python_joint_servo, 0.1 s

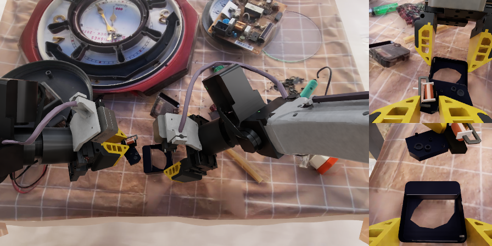R joints 38 108 51 -1 -46 -48, 229 53 30, -16 80 -59, 98 18 -2, 56. L joints -4 69 25 -13 50 48, 231 136 78, 28 -79 -55, -93 -36 3, 15. Camera 47 5 550, 44 4 -90, 5 -100 -2
right.servo_j([0.662, 1.887, 0.883, -0.010, -0.800, -0.840])
right.gripper.move(0.056)
left.servo_j([-0.078, 1.208, 0.435, -0.233, 0.879, 0.844])
left.gripper.move(0.015)

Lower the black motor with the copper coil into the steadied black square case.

right.servo_j([0.677, 1.898, 0.860, 0.027, -0.768, -0.825])
right.gripper.move(0.051)
left.servo_j([-0.071, 1.230, 0.421, -0.196, 0.954, 0.895])
left.gripper.move(0.010)
